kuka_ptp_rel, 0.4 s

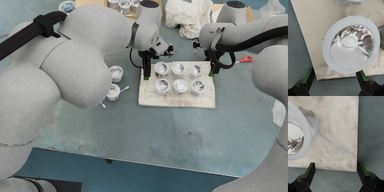R joints -11 44 11 -95 -13 129 -86, 641 -325 6, -15 -3 -99, 98 9 -15, 86. L joints -31 47 4 -88 -13 127 65, 579 -22 7, -18 -5 -98, -97 -13 18, 86. Camera 4 -1 888, 46 -3 -89, 9 -99 7

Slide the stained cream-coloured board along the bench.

R: PTP_REL {A1 -0.48, A2 -2.12, A3 -0.21, A4 -3.94, A5 0.58, A6 2.00, A7 1.42}
R: GRIP(85.6)
L: PTP_REL {A1 -0.35, A2 -0.31, A3 -0.11, A4 -0.52, A5 0.72, A6 0.05, A7 0.69}
